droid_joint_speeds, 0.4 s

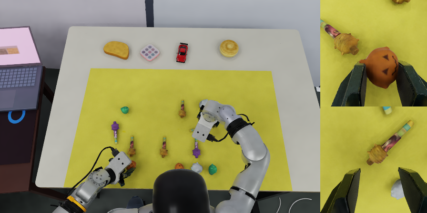R joints -94 -50 87 30 -8 -30 70, 351 -144 62, 14 -8 -99, 49 87 0, 46. L joints 19 76 4 -40 -51 30 -19, 199 143 35, 45 -57 -69, -77 -64 2, 28. Camera -10 42 972, 43 -1 -90, -2 -100 0

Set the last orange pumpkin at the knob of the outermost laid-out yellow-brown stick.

[0.00, 0.00, 0.00, 0.00, 0.00, 0.00, 0.00, 0.42, -0.03, -0.05, -0.12, 0.04, 0.09, -0.04, 0.01, 1.00]
